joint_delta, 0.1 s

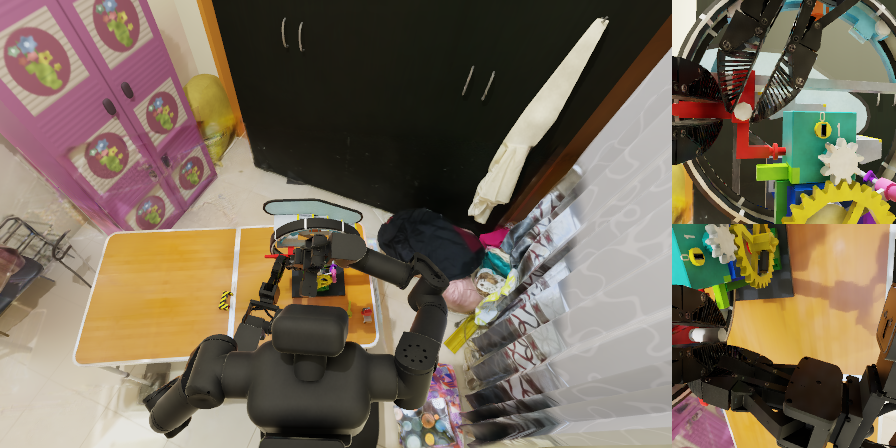R joints -64 -25 69 -107 34 -17 77, 407 98 332, 21 40 -89, -7 92 40, 14. L joints 18 38 -34 -128 -74 34 4, 435 140 325, 97 -22 0, 0 0 -100, 16. Camera -142 -42 1521, 52 -1 -85, 2 -100 2

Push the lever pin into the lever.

R493500497511503498500486 L500500500500500500500484
